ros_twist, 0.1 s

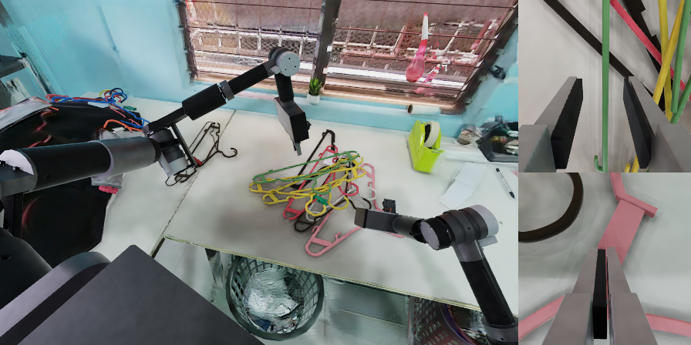R 656 -13 22, 62 23 -75, 35 -94 0, 0. L 730 281 90, 9 -26 -96, -68 -72 13, 22. Base. Head 33 44. Camera 130 44 596, 61 39 -69, 55 -84 1

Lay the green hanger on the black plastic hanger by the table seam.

right_twist: {linear: {x: 0.000, y: 0.000, z: 0.000}, angular: {x: 0.00, y: 0.00, z: 0.00}}
right_gripper: {position: 0.000}
left_twist: {linear: {x: 0.004, y: -0.015, z: -0.013}, angular: {x: -0.02, y: 0.01, z: 0.01}}
left_gripper: {position: 0.022}
cmd_vel: {linear: {x: 0.000, y: 0.000}, angular: {z: 0.00}}
head: {pan: 0.00, tilt: 0.00}
